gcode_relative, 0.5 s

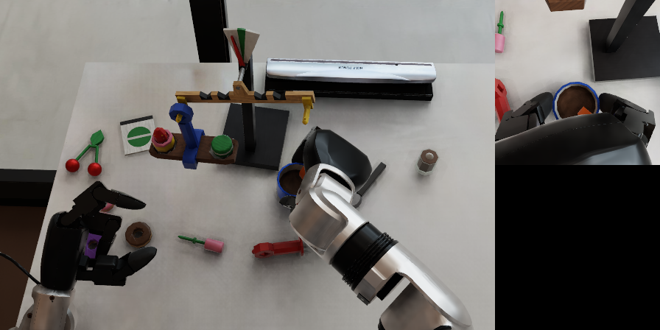R 364 -70 27, 15 48 -86, 96 -28 1, 52, tips -15 47 127, -17 107 125, -48 37 56. L 259 112 119, 5 -99 14, 76 13 64, 45, tips 26 58 123, 28 112 129, 51 42 48. Camera -3 -26 708, 50 2 -87, -2 -100 -4

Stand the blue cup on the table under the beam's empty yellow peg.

T1 G91 G1 X-0.3 Y0.2 Z-0.4 A0.0 B0.0 C0.0 S34.6
T2 G91 G1 X0.0 Y0.0 Z0.0 A0.0 B0.0 C0.0 S51.8
